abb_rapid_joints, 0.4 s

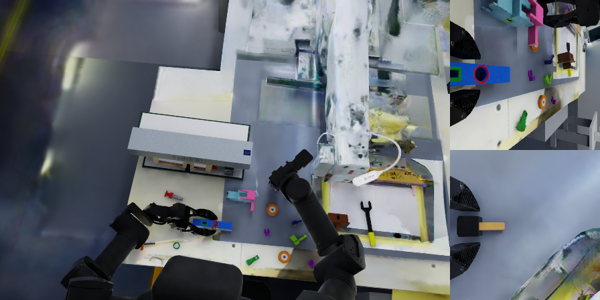R joints -37 -28 49 -67 -115 16 -70, 500 -240 16, 17 -13 -98, -68 -74 -1, 42. L joints -10 24 -34 -65 -1 -20 -59, 319 12 23, -2 -89 -45, -100 2 1, 41. Camera 62 -41 1441, 37 2 -93, 9 -100 1
T_ROB_R: MoveAbsJ [-36.7,-28.0,48.7,-67.2,-115.3,16.4,-69.7], vmax, fine, tool0;
T_ROB_R: g_MoveTo 42.1;
T_ROB_L: MoveAbsJ [-10.0,23.7,-34.3,-64.7,-0.7,-19.7,-58.9], vmax, fine, tool0;
T_ROB_L: g_MoveTo 41.4;

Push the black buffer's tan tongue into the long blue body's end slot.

T_ROB_R: MoveAbsJ [-37.1,-27.7,48.8,-66.5,-115.5,16.9,-69.8], vmax, fine, tool0;
T_ROB_R: g_MoveTo 0.0;
T_ROB_L: MoveAbsJ [-10.1,23.6,-34.3,-64.7,-0.7,-19.7,-58.8], vmax, fine, tool0;
T_ROB_L: g_MoveTo 0.0;
